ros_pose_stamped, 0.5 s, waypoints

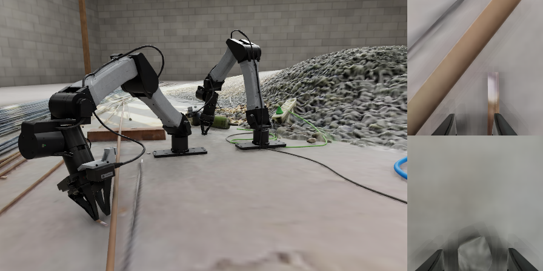R 307 -10 16, 7 21 -97, 94 -34 0, 41. L -447 414 17, -40 -33 -85, -62 78 -1, 25. Camera -1052 344 304, 95 -24 -21, -25 -97 -1
right_pose: {position: {x: 0.3066, y: -0.0098, z: 0.0163}, orientation: {x: -0.812, y: -0.572, z: -0.092, w: 0.065}}
right_gripper: {position: 0.0406}
left_pose: {position: {x: -0.4465, y: 0.4139, z: 0.0166}, orientation: {x: 0.317, y: -0.909, z: 0.095, w: 0.252}}
left_gripper: {position: 0.0251}

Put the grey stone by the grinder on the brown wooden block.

right_pose: {position: {x: 0.3057, y: -0.0104, z: 0.0098}, orientation: {x: -0.813, y: -0.573, z: -0.083, w: 0.067}}
right_gripper: {position: 0.0327}
left_pose: {position: {x: -0.4446, y: 0.4162, z: 0.0097}, orientation: {x: 0.311, y: -0.916, z: 0.093, w: 0.237}}
left_gripper: {position: 0.0122}
